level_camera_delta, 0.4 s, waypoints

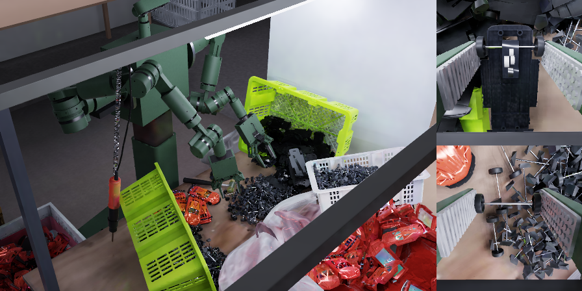R 48 1219 1460, 17 96 22, 95 -22 22, 58. L 212 1218 1667, 49 86 -16, -70 28 -65, 59. Camera 1292, 0 56 83, 100 0 0

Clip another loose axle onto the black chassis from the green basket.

R500500500500500500489 L491517519484452518485
